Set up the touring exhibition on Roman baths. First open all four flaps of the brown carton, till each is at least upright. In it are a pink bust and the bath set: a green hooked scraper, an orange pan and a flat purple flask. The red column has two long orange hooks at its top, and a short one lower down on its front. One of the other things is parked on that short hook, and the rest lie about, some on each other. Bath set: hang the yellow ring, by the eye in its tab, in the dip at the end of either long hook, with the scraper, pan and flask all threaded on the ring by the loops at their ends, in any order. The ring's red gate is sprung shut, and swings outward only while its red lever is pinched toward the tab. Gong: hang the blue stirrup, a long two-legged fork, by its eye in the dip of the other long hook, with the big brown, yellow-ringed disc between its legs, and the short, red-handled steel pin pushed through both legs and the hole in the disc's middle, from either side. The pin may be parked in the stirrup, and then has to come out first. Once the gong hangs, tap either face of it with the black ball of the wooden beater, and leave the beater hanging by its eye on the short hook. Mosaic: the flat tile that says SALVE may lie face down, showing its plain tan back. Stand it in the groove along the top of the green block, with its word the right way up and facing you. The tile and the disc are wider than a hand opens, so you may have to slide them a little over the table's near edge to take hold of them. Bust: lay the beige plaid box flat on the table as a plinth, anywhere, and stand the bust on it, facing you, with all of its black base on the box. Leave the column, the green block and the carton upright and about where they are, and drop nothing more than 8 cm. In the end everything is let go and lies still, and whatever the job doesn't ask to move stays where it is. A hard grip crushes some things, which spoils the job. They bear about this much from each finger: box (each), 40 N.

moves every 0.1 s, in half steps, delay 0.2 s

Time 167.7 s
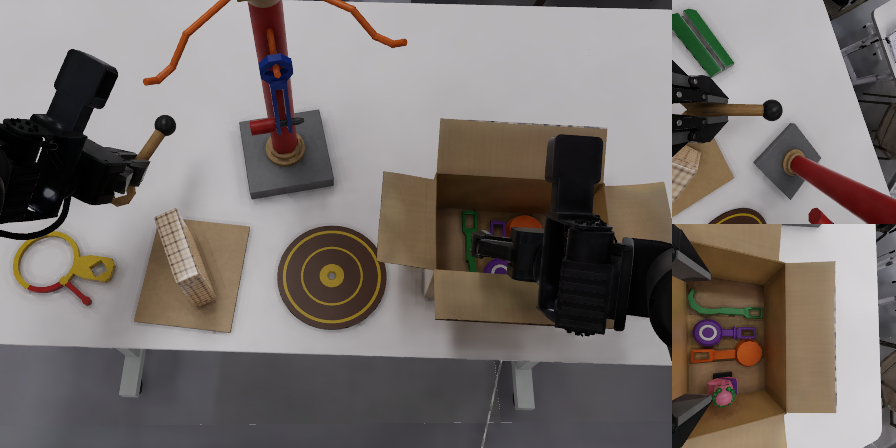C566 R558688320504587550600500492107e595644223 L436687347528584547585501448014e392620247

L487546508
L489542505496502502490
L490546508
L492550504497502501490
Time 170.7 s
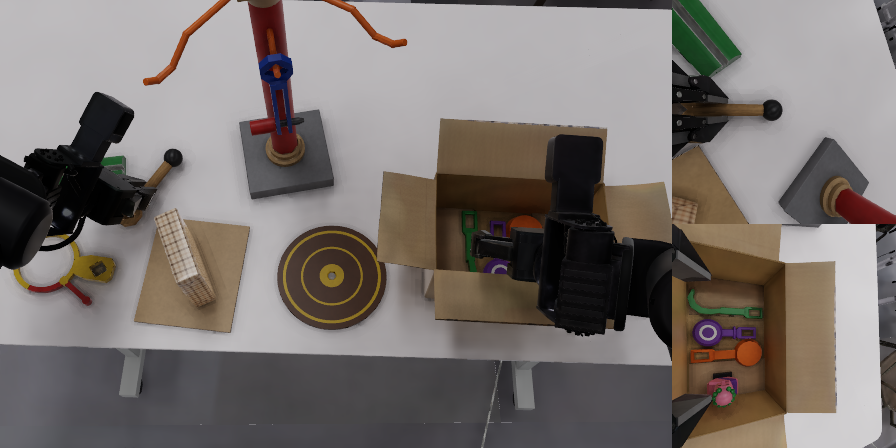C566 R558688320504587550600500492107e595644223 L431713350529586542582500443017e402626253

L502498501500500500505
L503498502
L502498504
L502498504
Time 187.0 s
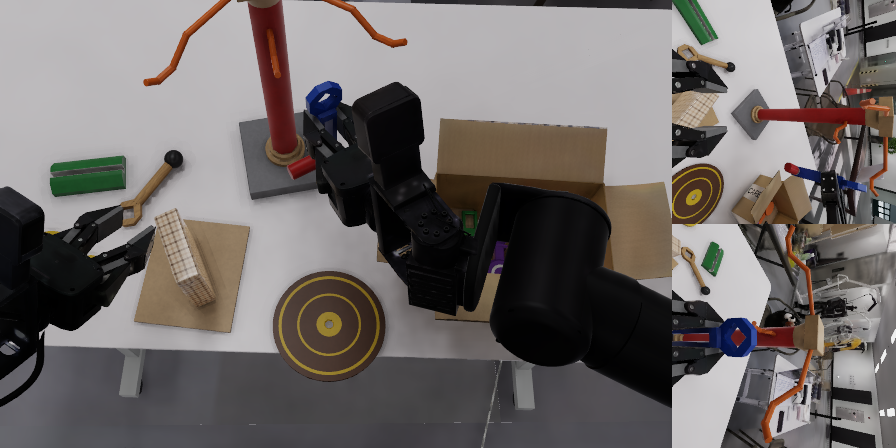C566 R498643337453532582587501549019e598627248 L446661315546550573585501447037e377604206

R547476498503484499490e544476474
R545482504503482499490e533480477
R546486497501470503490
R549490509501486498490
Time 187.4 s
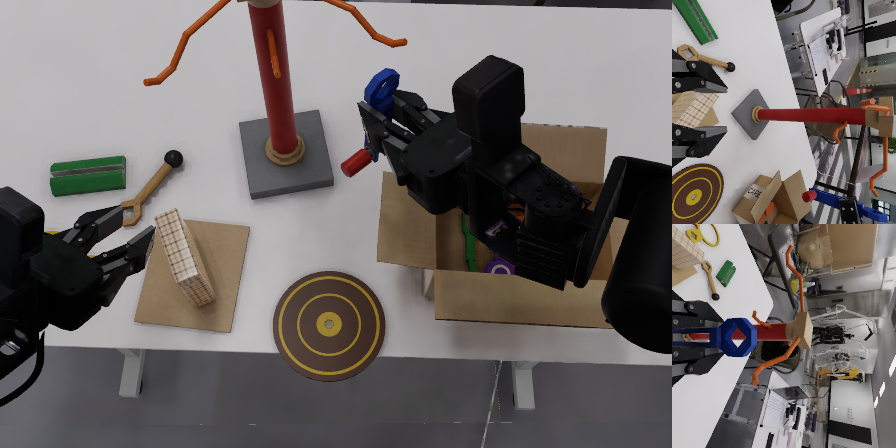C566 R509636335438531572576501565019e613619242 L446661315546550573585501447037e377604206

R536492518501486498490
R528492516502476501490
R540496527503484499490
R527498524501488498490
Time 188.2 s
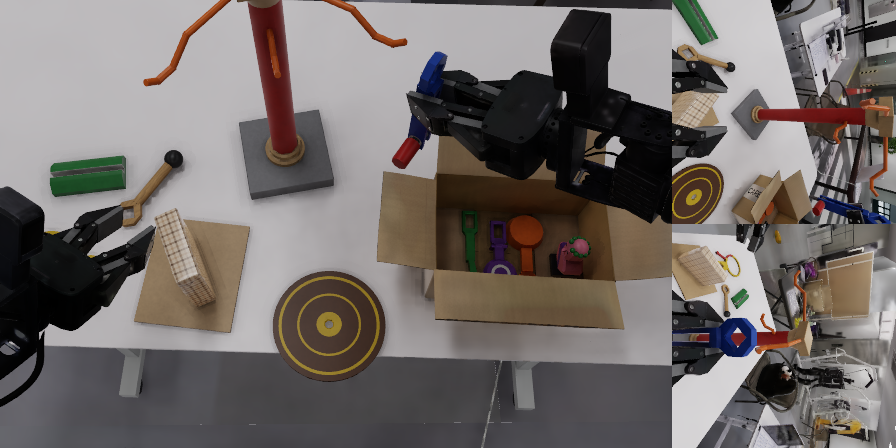C566 R521635339420530552555501583019e618612241 L446661315546550573585501447037e377604206

R509498516501492498490
R509498516501492498490
R505496511
R503496507
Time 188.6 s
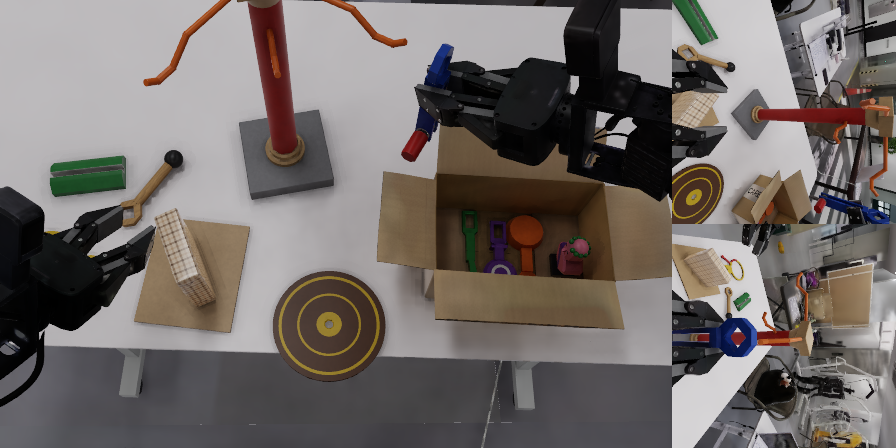C566 R523636341417531547550501587019e617612242 L446661315546550573585501447037e377604206

hold
hold
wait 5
R483500510501500503490
R468500519
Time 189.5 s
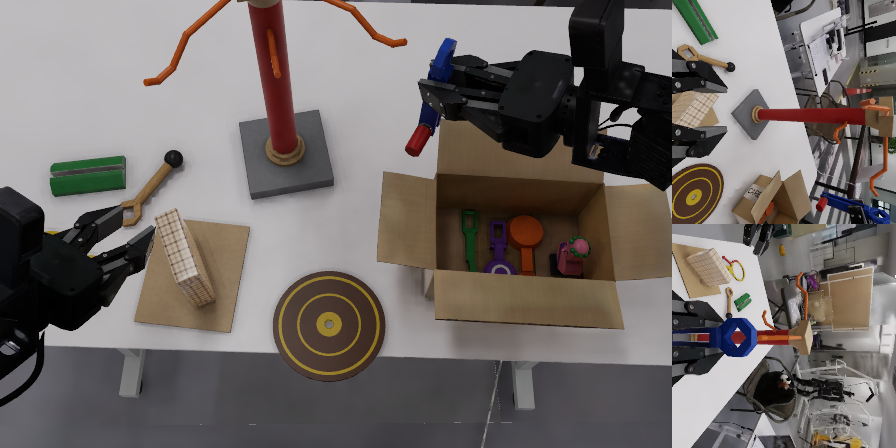C566 R523635342417531546549500587019e616612244 L446661315546550573585501447037e377604206

R463500518
R472500517502500501490
R478502514
R481506514
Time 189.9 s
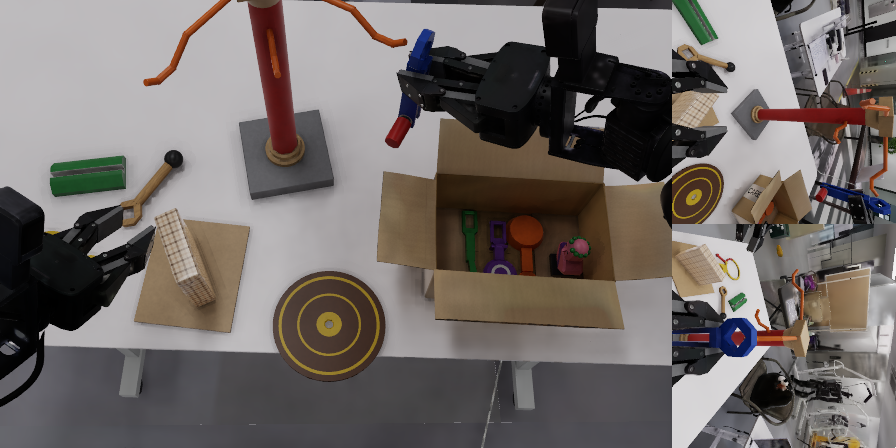C566 R518635345416529546548501588019e612613247 L446661315546550573585501447037e377604206

R484508513
R483510510
R484510509
R484508509
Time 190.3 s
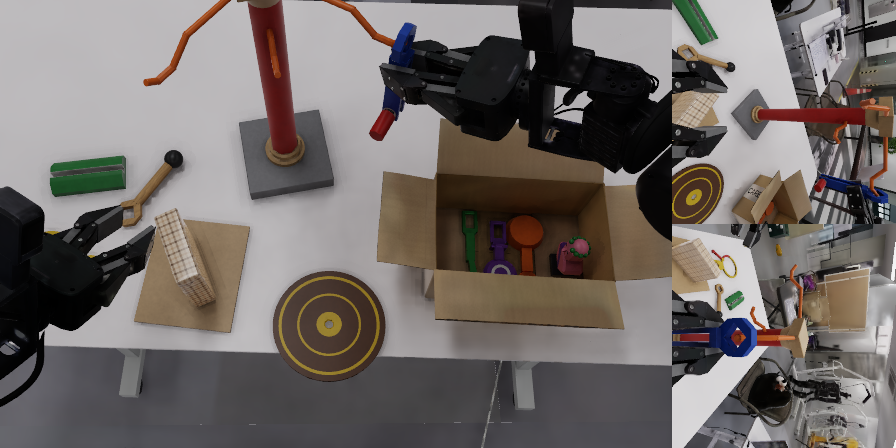C566 R513637348416529546548500588019e609615250 L446661315546550573585501447037e377604206

R491506506
R494504505
R493504507
R490504508
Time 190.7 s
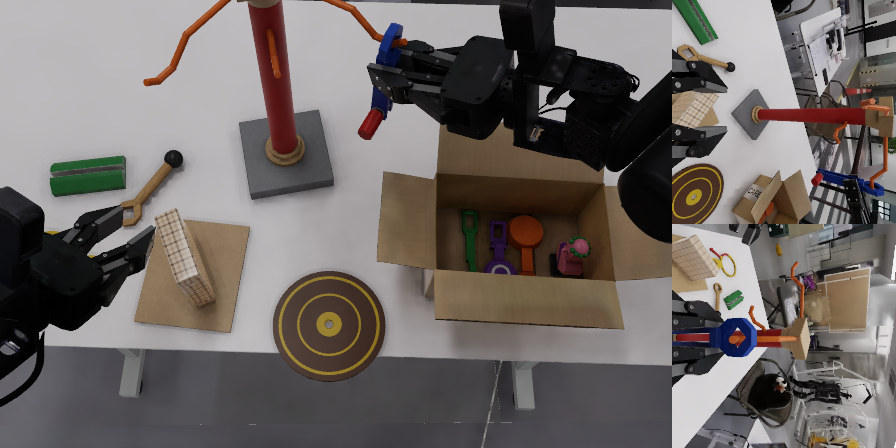C566 R511638349416529546548500588019e607616252 L446661315546550573585501447037e377604206

R492508504
R499512502
R500512500
R500510500
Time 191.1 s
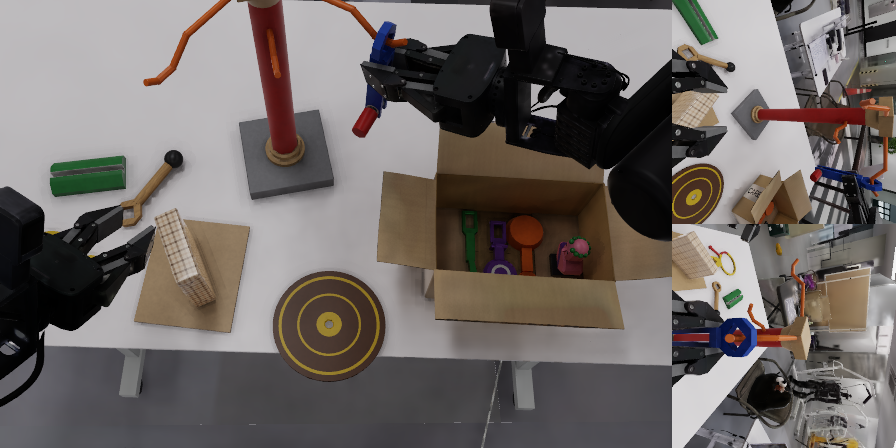C566 R509639350416528546548500588019e605616253 L446661315546550573585501447037e377604206

R498506499
R501504498
R501504498
R501504498
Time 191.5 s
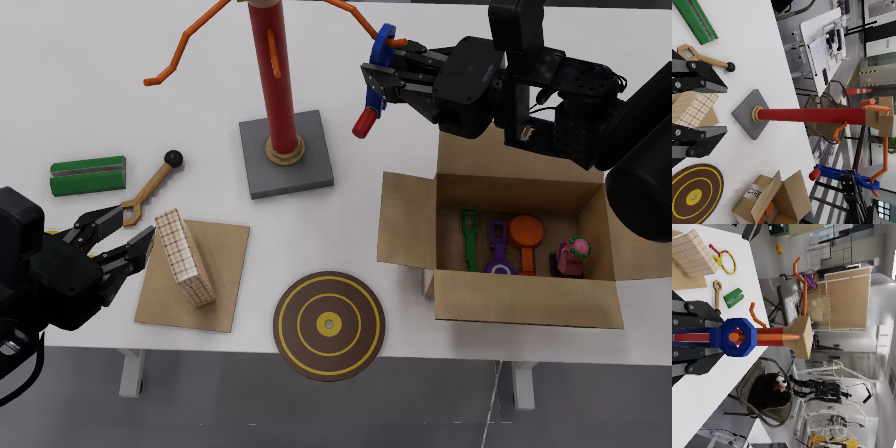C566 R509640350416529546548500587019e605616253 L446661315546550573585501447037e377604206

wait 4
L530496506499494497500
L558494511499488494500
L574490509497488493500
L573488511497488493500
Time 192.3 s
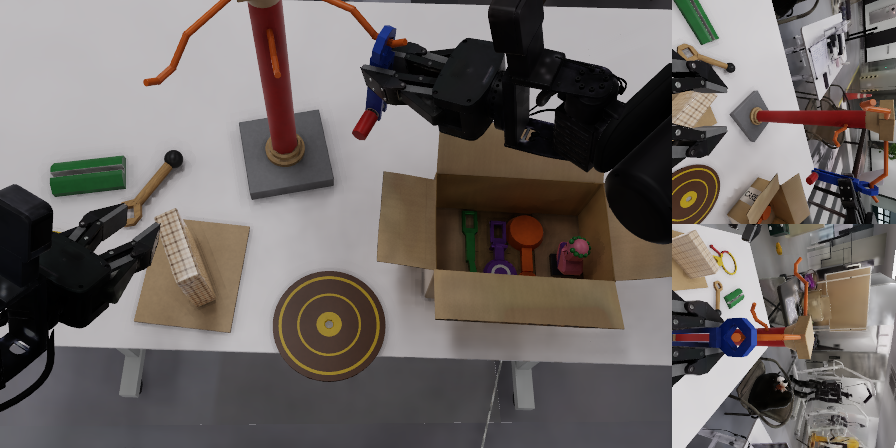C566 R510640350416529546548500587019e605617252 L451661316542550575587499451037e377607209

L576482513498490492500
L574480512498492492500
L573474514500492493500
L574472516498494492500
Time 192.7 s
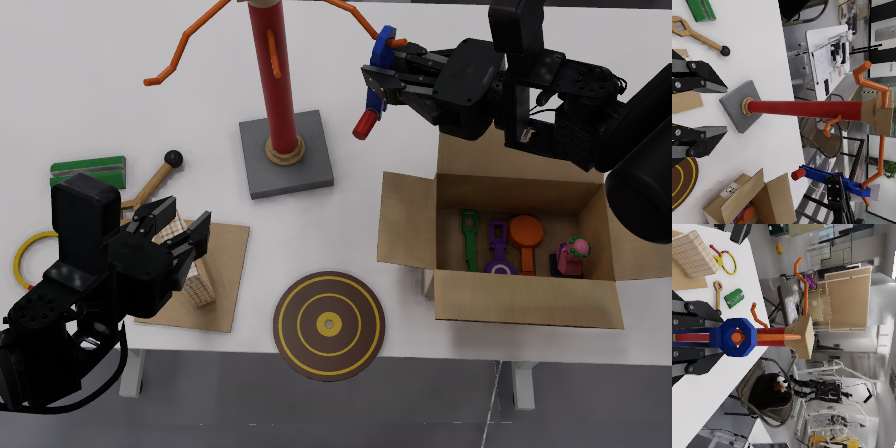C566 R510640350416529546548500587019e605617252 L463660318538551577591495459037e381616216

L570472514498496492500
L567474519
L572478522499502497500
L566482523
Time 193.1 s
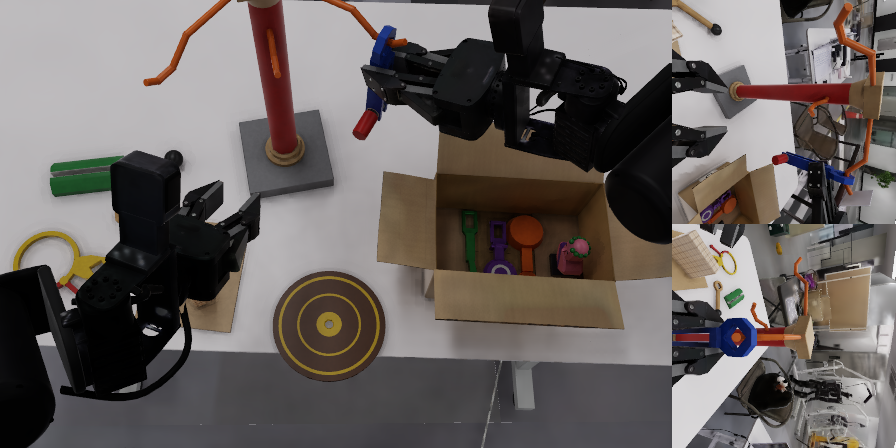C566 R510640350416529546549500587019e605617252 L476656321536550579593491463037e391629223

L563486528501506498500e557538548
L562490533502510501500e555530550
L555490533502508504500
L534490521503506502500
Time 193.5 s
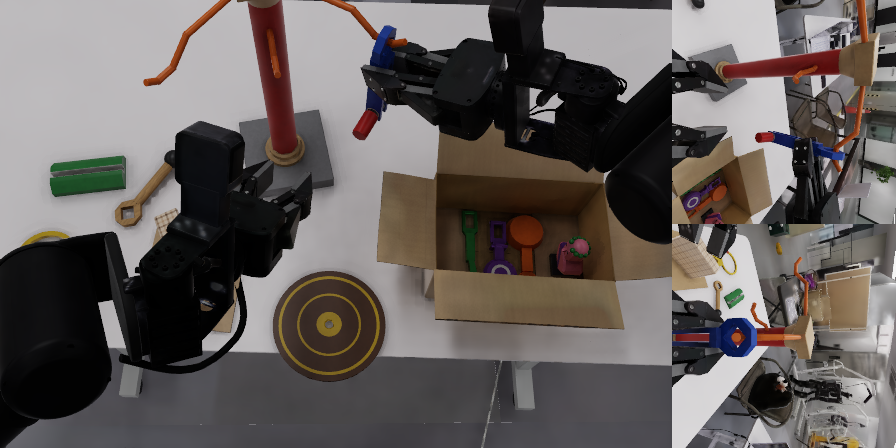C566 R510640350416529546549500587019e605617252 L489653326539550577591490460037e402637232

L526492518504506505500
L526494518503506507500
L528490519504506505500
L520492516504506505500
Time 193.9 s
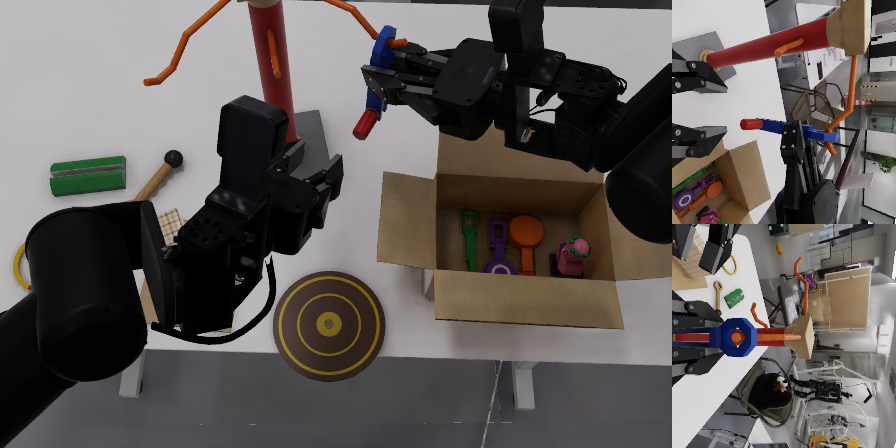C566 R510640350416529546548500587019e605617252 L497652330541550576590494456037e408639240

L518496512502506504500
L515496510
L514496507502504501500
L513496506502504504500
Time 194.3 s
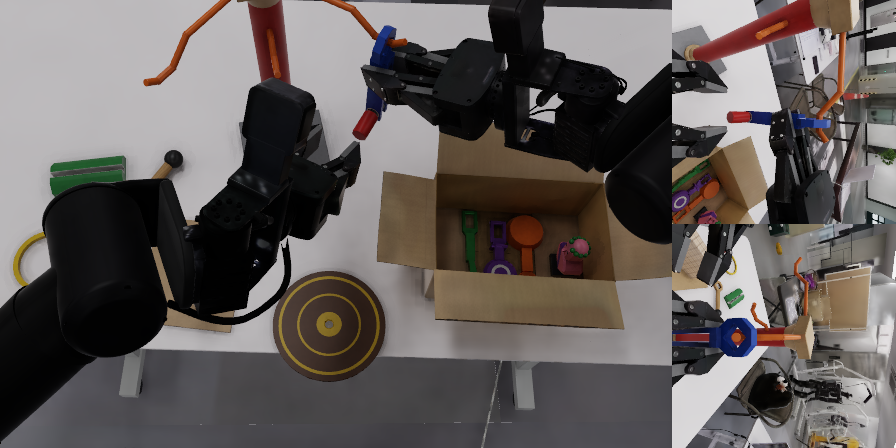C566 R510640350416529546548500587019e605617252 L501651334542550576588497452037e411639245

L512498508
L512498508502502501500
L507500505
hold
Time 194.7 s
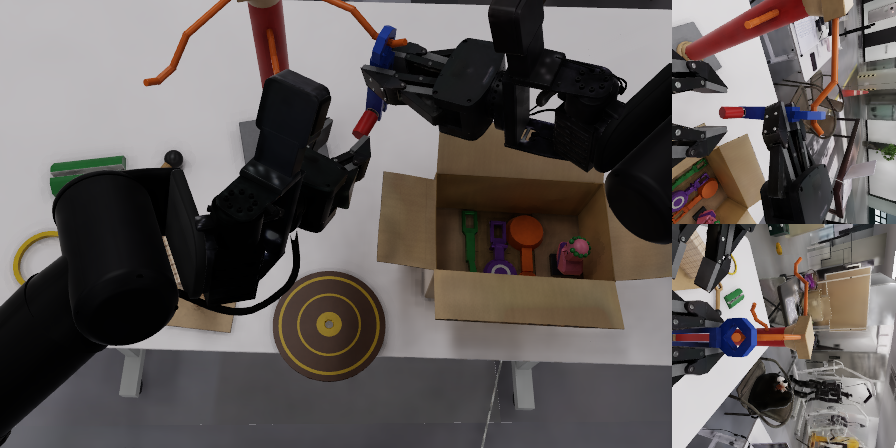C566 R510640350416529546548500587019e605617252 L504650335543550575587500450037e413639247

hold
hold
L510508514499498502500
L521518529498496503500
L521520529
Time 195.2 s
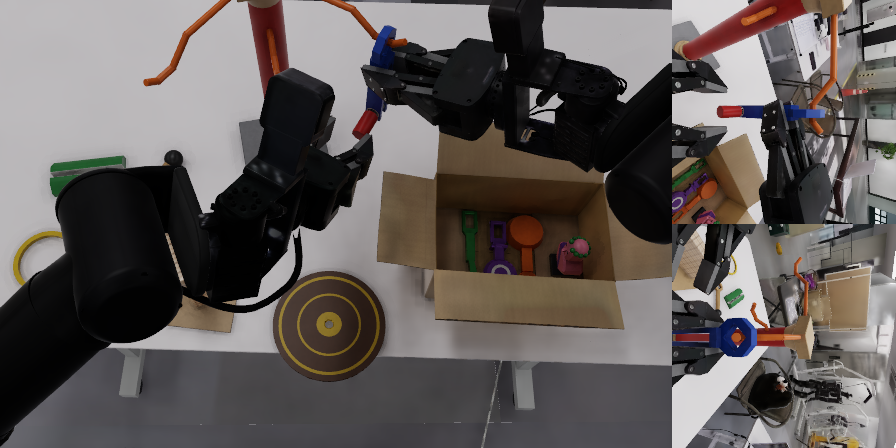C566 R510640350416529546548500587019e605617252 L504650336543550575587500450037e414639248

L516518526
L513516523
L513516523
L507510514498500499464
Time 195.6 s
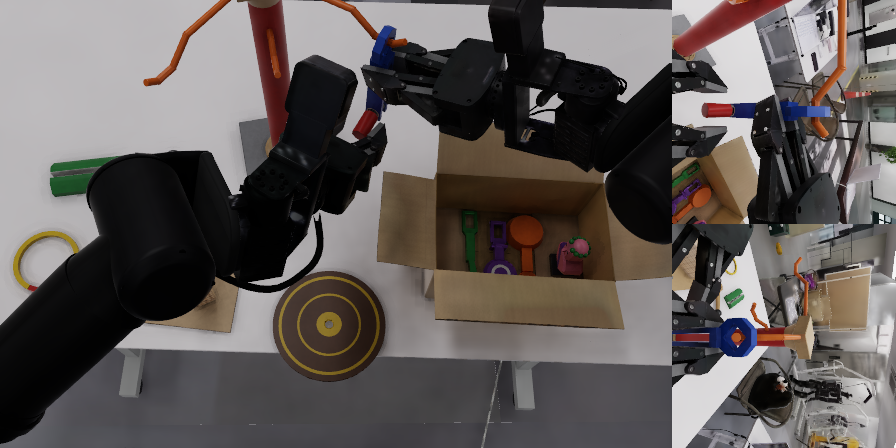C566 R510640350416529546548500587019e605617252 L508654342541551576588501452037e419640252

L502504504497500501464
L500500500500500500476
L500498500500500500484
L498500499500500500484
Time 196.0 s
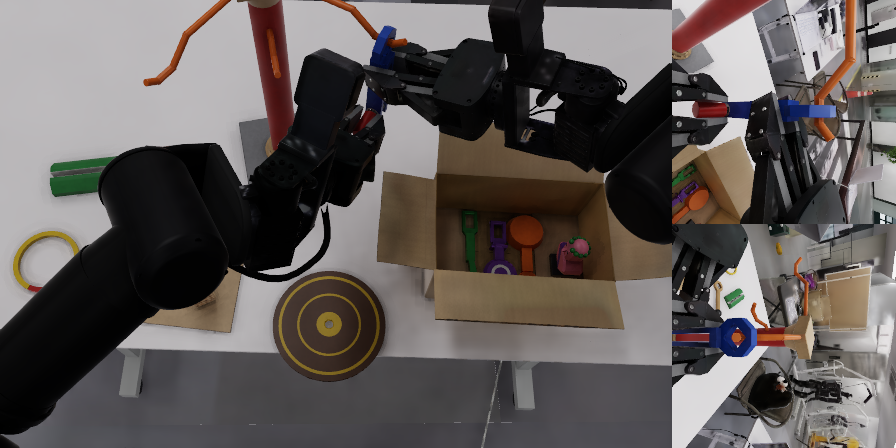C566 R510640350416529546548500587019e605617252 L509656344542551575587500451018e421639253

L498500499500500500484
L494498491
L491498482
L489500478
L487500477
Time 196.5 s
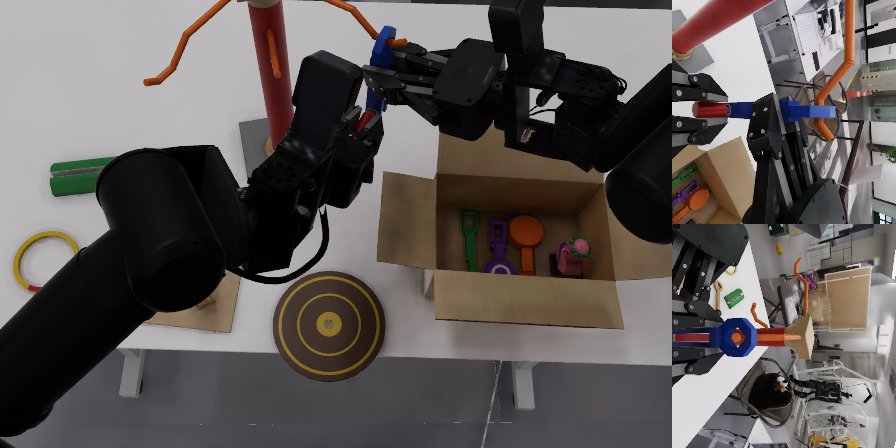C566 R510640350416529546548500587019e605617252 L509655343542551575587500451018e420640252

L487500477
L486500478
L491500484
L493498488
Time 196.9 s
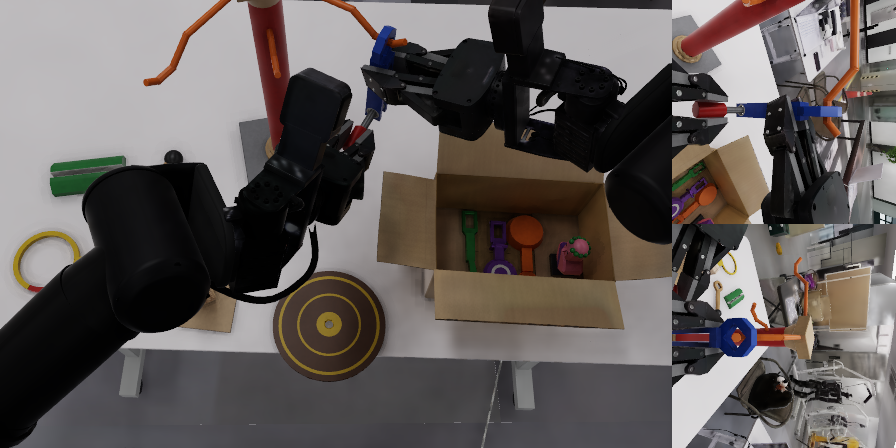C566 R510640350416529546548500587019e605617252 L506655338542551575587500451018e417640249

L493498488
L492498487
L493500486
L493500486
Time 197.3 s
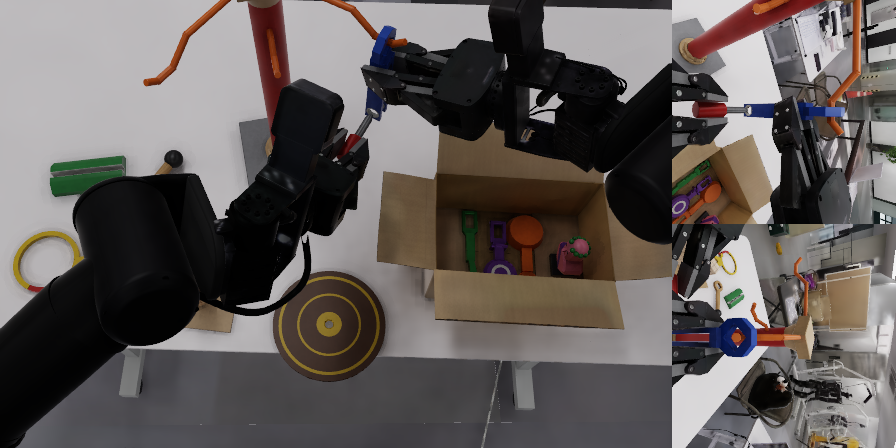C566 R510640350416529546548500587019e605617252 L504655335542551575587500451018e414640247

L492500487
L496498492
hold
hold
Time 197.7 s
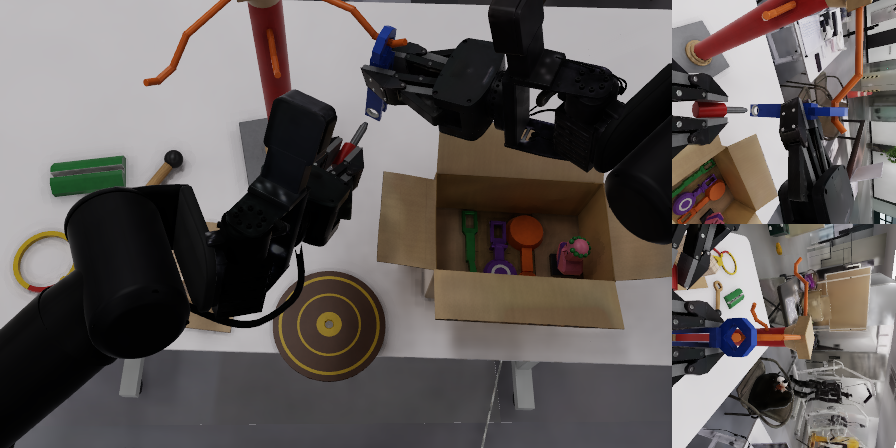C566 R510640350416529546548500587019e605617252 L503655333542551575587500451018e413640245

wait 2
R500500500500500500524
R500500500500500500524
R500500500500500500520
R500500500500500500505
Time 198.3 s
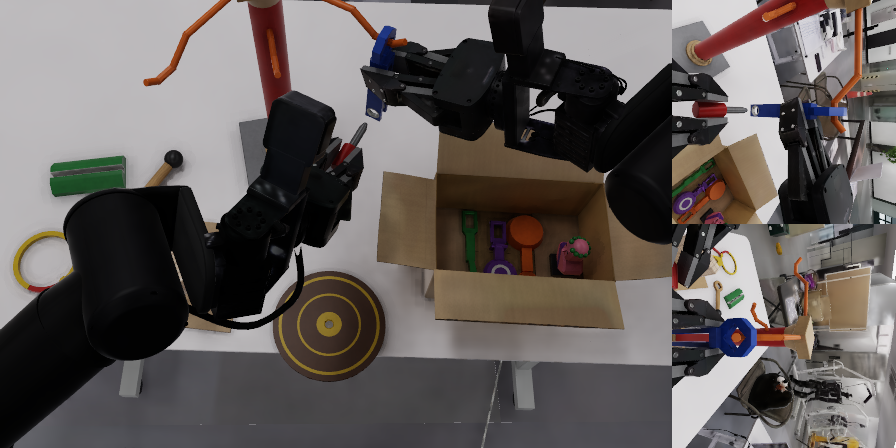C566 R510640350416529546548500587029e605617252 L503655333542551575587500451018e413640245

hold
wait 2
R523492487
R548484472
R560484466497500501500
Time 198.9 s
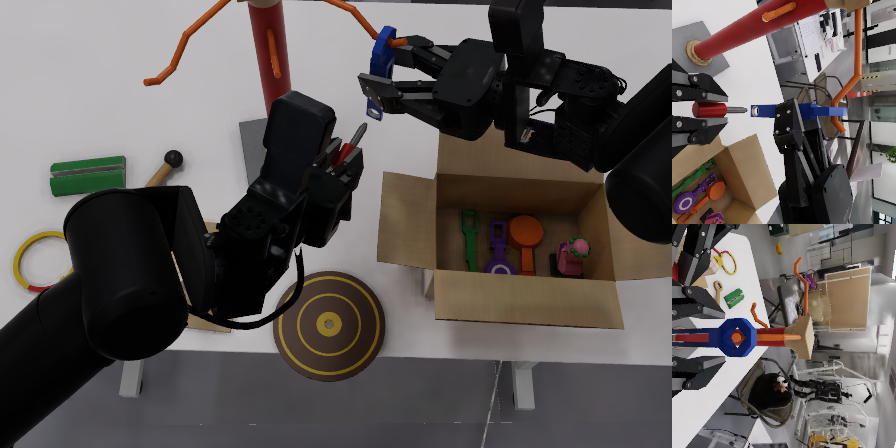C566 R511639349416528546548500588041e607616251 L503655333542551575587500451018e413640245

R554486464496502502500
R534500453489506512500
R517516444484510520500
R502532433479512524500
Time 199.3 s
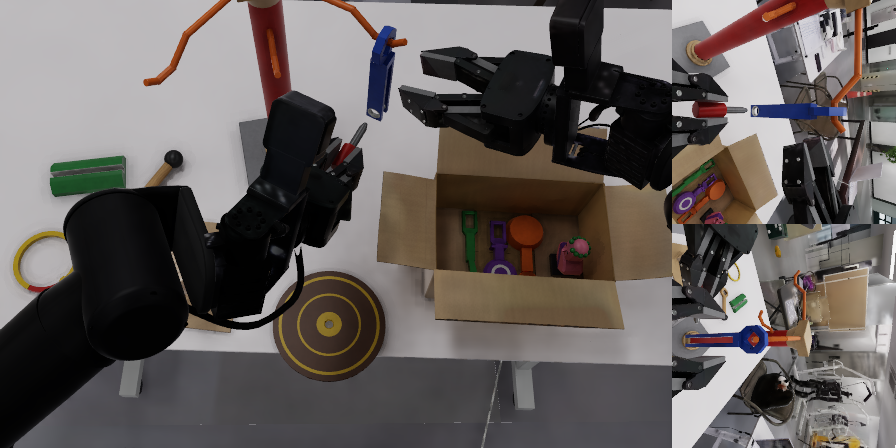C566 R520636343416528546549504587041e614614244 L503655333542551575587500451018e413640245

R499534431478512526500
R499524456487506515500
R498526457487508515500e504524459
R496526449481512524500e504528447
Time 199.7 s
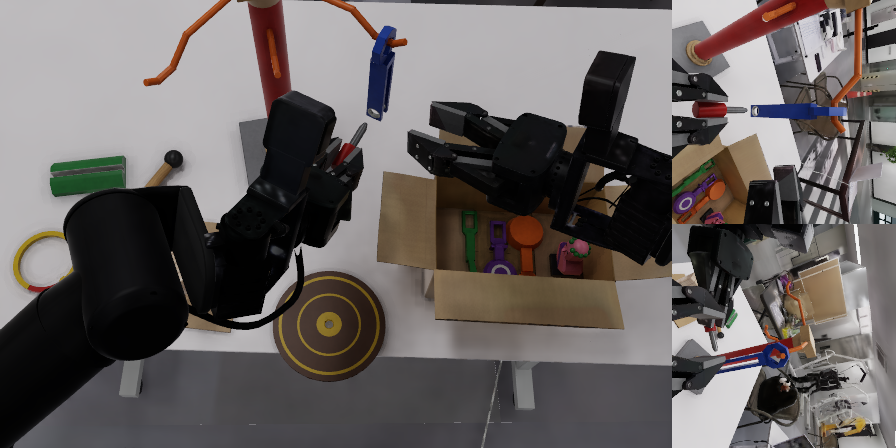C566 R521641331416520550553524581041e619617233 L503655333542551575587500451018e413640245

R496528456483508518500
R497530459484508516500
R495530451483512522500
R495534458484508516500
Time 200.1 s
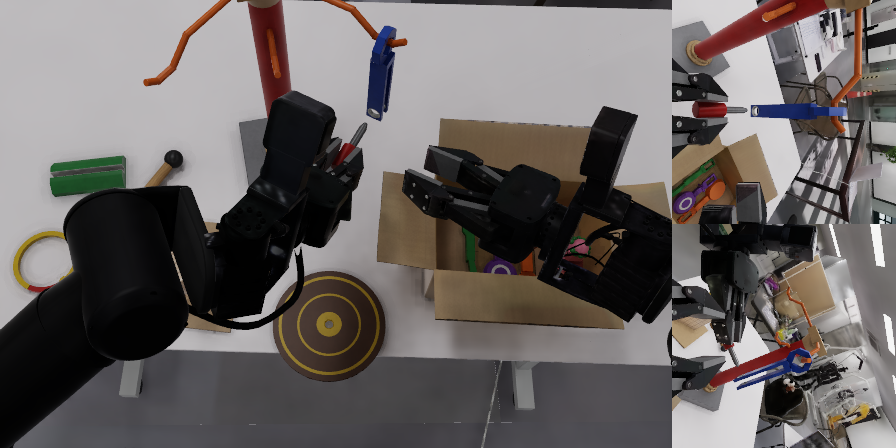C566 R520645322417514553554539575041e620621226 L503655333542551575587500451018e413640245

R493536457484508516500
R492536451481512524500
R492538456483508518500
R489540456484508516496
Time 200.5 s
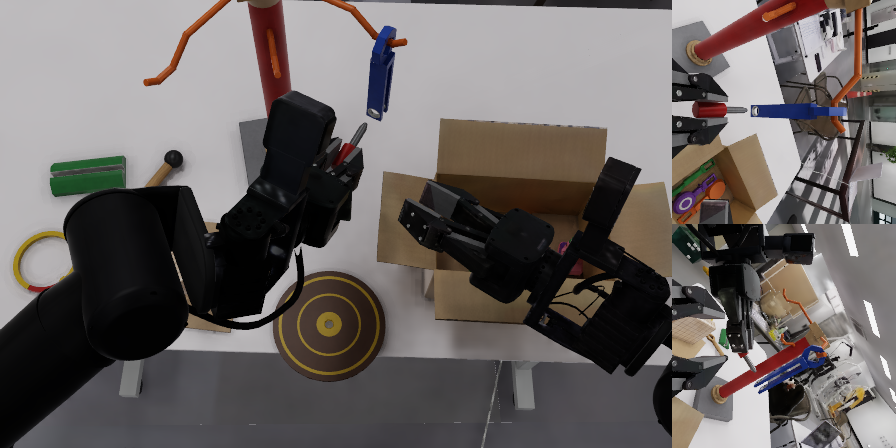C566 R519650314419508558553554566041e620624219 L503655333542551575587500451018e413640245

R488540453483510522500
R486542457483506518500
R487542459483508518500
R489544456480512523500
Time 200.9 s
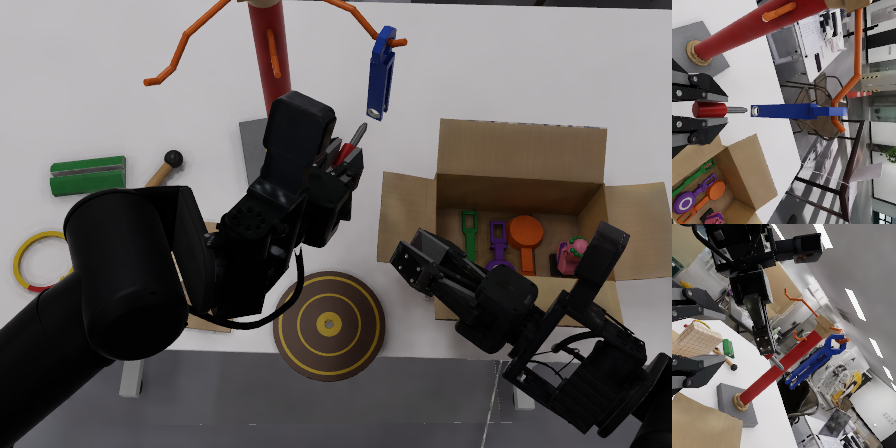C566 R517659304422505562547569555038e618629211 L503655333542551575587500451018e413640245

R488542458483508518500
R488542460483508518500e475528459
R485548458480512523500
R488542465483508518500
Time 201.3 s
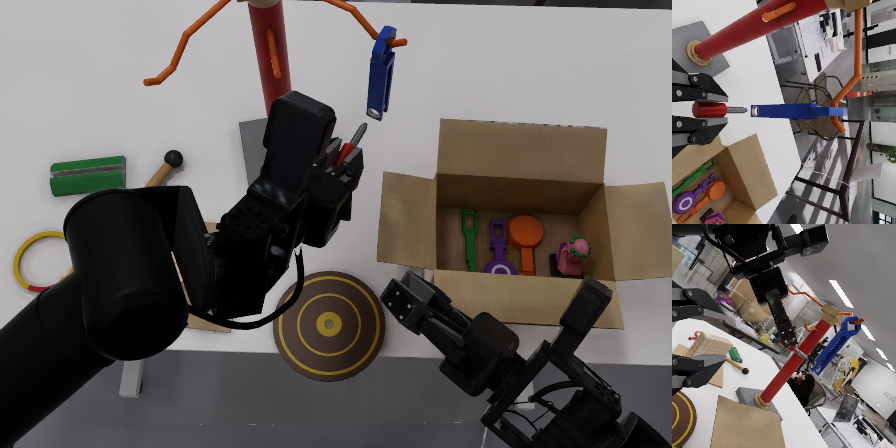C566 R515665298425501567541579545038e614633205 L503655333542551575587500451018e413640245

R486544467484508516500
R486550464483512522500
R483544464483508518500
R483546469483508518500
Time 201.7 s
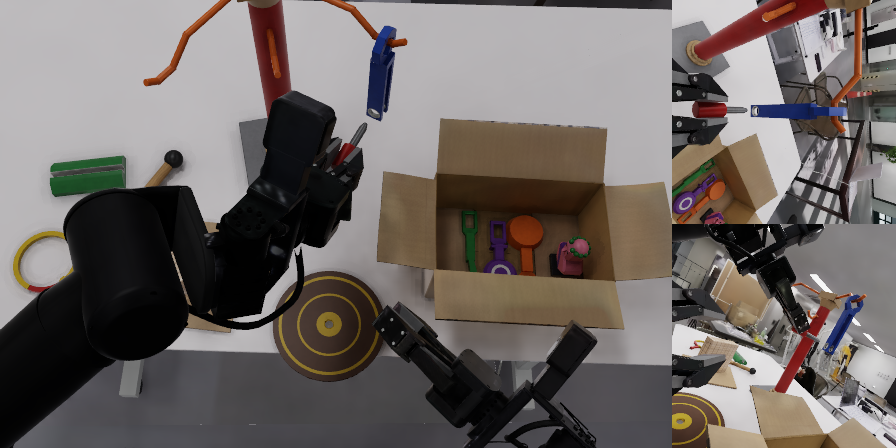C566 R513673291430499572532589533038e608638198 L503655333542551575587500451018e413640245

R481550470481512524500
R480544472484508516500
R483542476485508514495
R484544482486510517495
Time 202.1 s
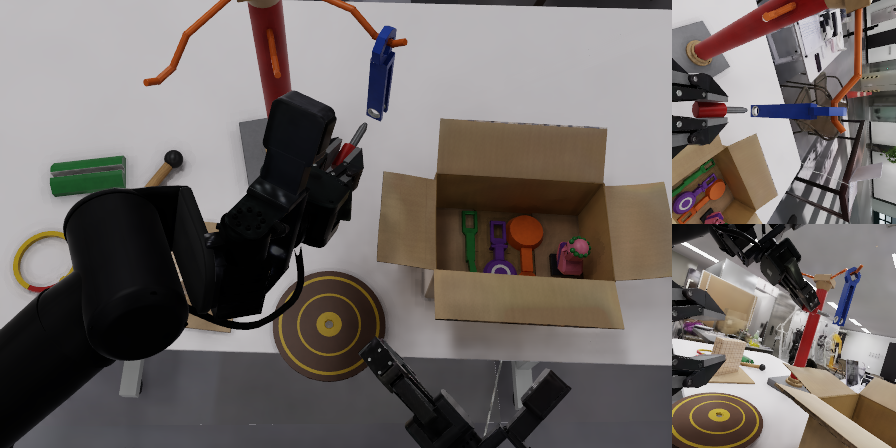C566 R509682285435498576520596520038e601643192 L503655333542551575587500451018e413640245

R480546476484508516500
R489528485492504509500
R491522489493504507500
R491524489492504509500
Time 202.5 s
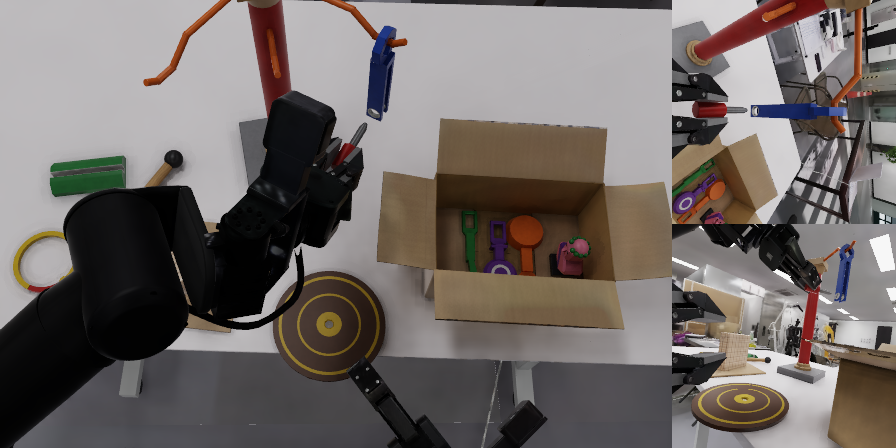C566 R506689281440498580510599510034e594646189 L503655333542551575587500451018e413640245

R489522488492504509500
R492520490493504507500e480506484
R494516491494502505500e481504485
R497516493495504504500
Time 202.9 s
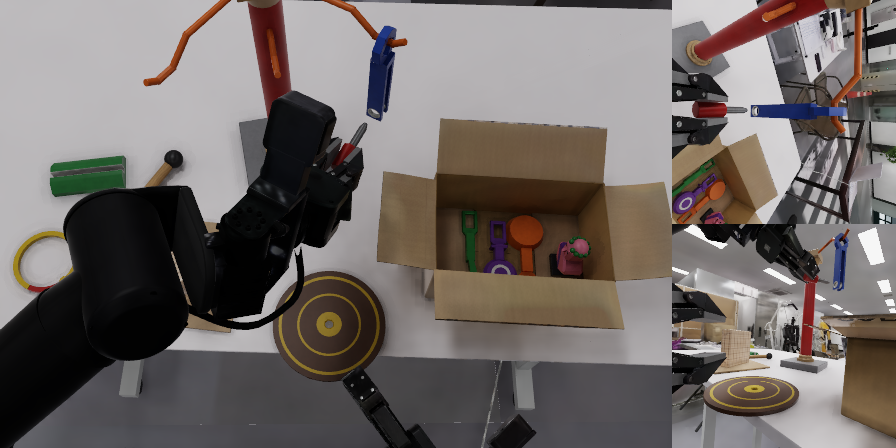C566 R504693279442499582505600505034e591647188 L503655333542551575587500451018e413640245

R496514495497504505500
R495514494495502507500
R496514495495502504500
R499508497
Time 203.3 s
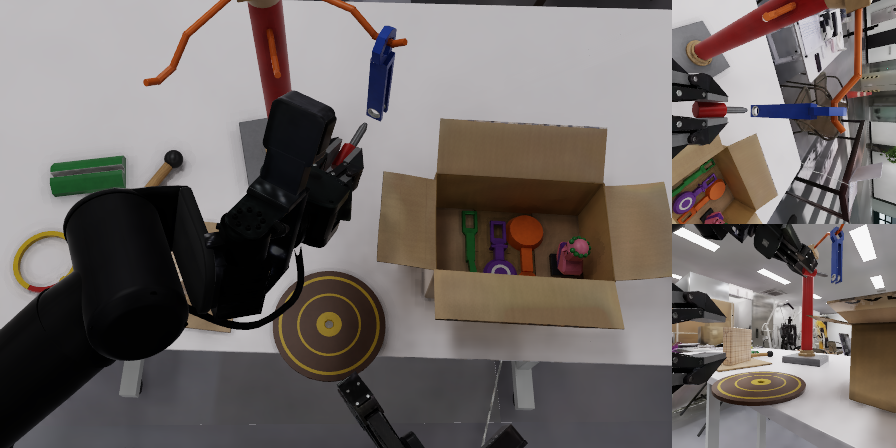C566 R503696278444499583501600502034e587648186 L503655333542551575587500451018e413640245

hold
hold
hold
R501532496
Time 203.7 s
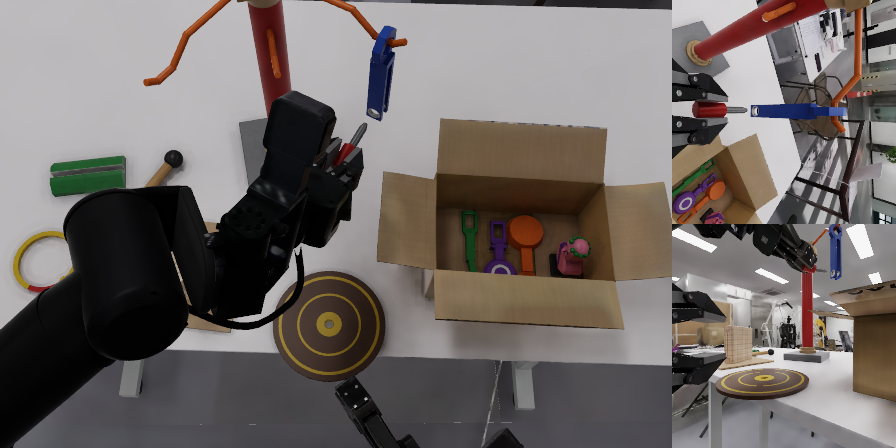C566 R502697277444499583499600500034e586649185 L503655333542551575587500451018e413640245

R497562493
R496560495
R492558502
R488564507
R479544524
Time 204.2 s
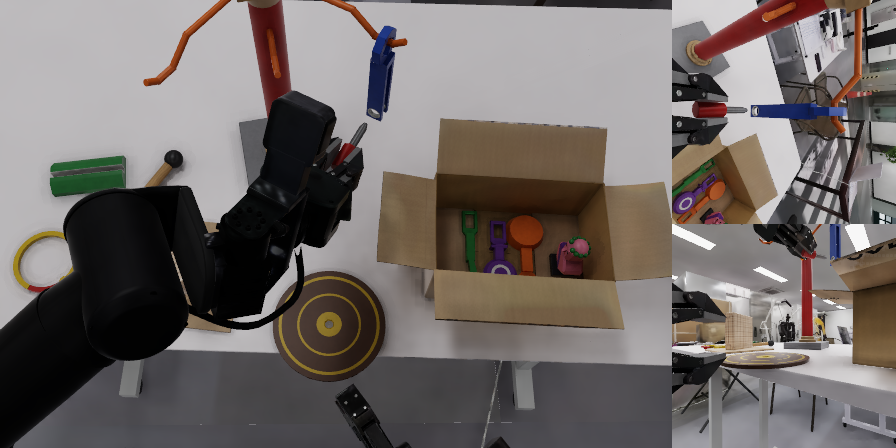C566 R502707276445500583499600500034e581651187 L503655333542551575587500451018e413640245

R474522538
R472504541
R475500536
R477500533
